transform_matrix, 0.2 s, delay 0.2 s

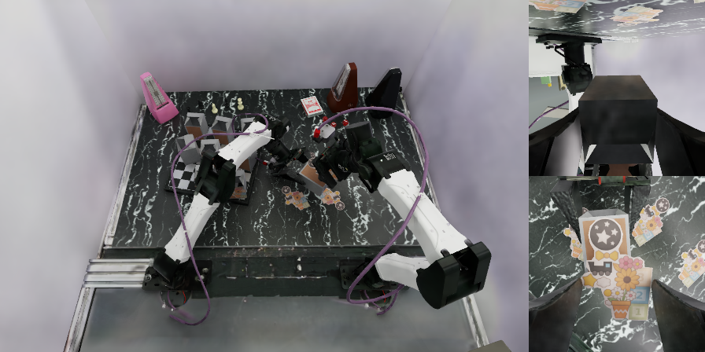R 281 -165 199, 50 47 -73, 73 -67 8, 72. L 314 -115 100, -49 -64 -59, 79 -61 1, 62. Camera -157 -3 956, 48 3 -88, 0 -100 -3
right matrix: 0.456 0.734 0.503 0.281 0.573 -0.675 0.465 -0.165 0.681 0.076 -0.729 0.199; gripper: 0.072
left matrix: 0.368 0.791 -0.489 0.314 0.464 -0.612 -0.641 -0.115 -0.806 0.009 -0.592 0.100; gripper: 0.062

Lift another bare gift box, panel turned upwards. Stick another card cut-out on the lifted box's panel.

right matrix: 0.457 0.755 0.470 0.288 0.594 -0.652 0.471 -0.154 0.663 0.064 -0.746 0.194; gripper: 0.068
left matrix: 0.380 0.789 -0.483 0.314 0.459 -0.614 -0.641 -0.116 -0.803 0.022 -0.596 0.102; gripper: 0.058
